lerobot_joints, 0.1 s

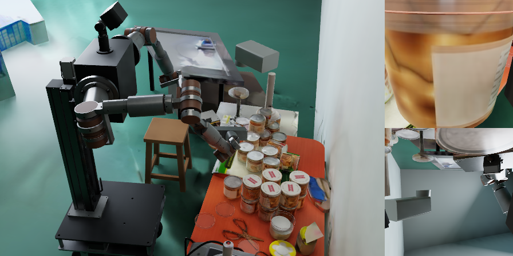R joints 7 80 -60 -70 -122 47 42, 497 -45 297, -12 92 -38, -99 -12 3, 71. L joints -98 -65 155 -104 60 20 -82, 434 43 196, 53 -83 -18, -84 -54 0, 71. Camera 493 -1562 1330, -8 82 -56, 99 10 0
{"right_j1.pos": 7.1, "right_j2.pos": 79.9, "right_j3.pos": -60.4, "right_j4.pos": -70.0, "right_j5.pos": -121.8, "right_j6.pos": 47.4, "right_j7.pos": 42.4, "right_grip.pos": 99, "left_j1.pos": -98.3, "left_j2.pos": -65.0, "left_j3.pos": 154.9, "left_j4.pos": -104.0, "left_j5.pos": 60.1, "left_j6.pos": 19.8, "left_j7.pos": -81.7, "left_grip.pos": 98}

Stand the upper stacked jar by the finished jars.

{"right_j1.pos": 6.7, "right_j2.pos": 80.1, "right_j3.pos": -60.5, "right_j4.pos": -69.2, "right_j5.pos": -122.0, "right_j6.pos": 48.2, "right_j7.pos": 42.6, "right_grip.pos": 100, "left_j1.pos": -98.3, "left_j2.pos": -65.0, "left_j3.pos": 154.9, "left_j4.pos": -104.0, "left_j5.pos": 60.1, "left_j6.pos": 19.8, "left_j7.pos": -81.7, "left_grip.pos": 81}
